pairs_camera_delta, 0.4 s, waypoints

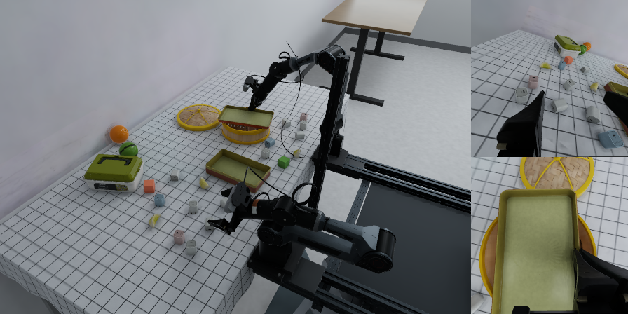R 71 -227 1583, -47 62 63, 26 -59 77, 2. L -50 152 1043, -84 4 54, 33 -75 58, 100. Camera 875, 1 -79 -61

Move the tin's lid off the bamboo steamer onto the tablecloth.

R: position x=+0 y=-31 z=-26 rotation rx=-0.5 ry=+0.0 rz=-0.6 grip=-2
